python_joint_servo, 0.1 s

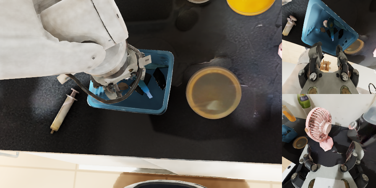R joints -111 -62 147 -118 -17 -43 54, 349 -450 165, 89 36 -28, 37 -93 -4, 120. L joints -46 -94 40 -94 -144 52 11, 352 -26 103, 6 4 -100, 46 -89 0, 41. Camera 150 -209 699, 27 24 -93, 7 -97 -23
right.servo_j([-1.940, -1.082, 2.564, -2.056, -0.298, -0.756, 0.951])
right.gripper.move(0.120)
left.servo_j([-0.805, -1.644, 0.690, -1.640, -2.519, 0.908, 0.191])
left.gripper.move(0.041)

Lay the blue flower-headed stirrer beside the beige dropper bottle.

left.servo_j([-0.758, -1.700, 0.721, -1.516, -2.492, 0.989, 0.081])
left.gripper.move(0.042)
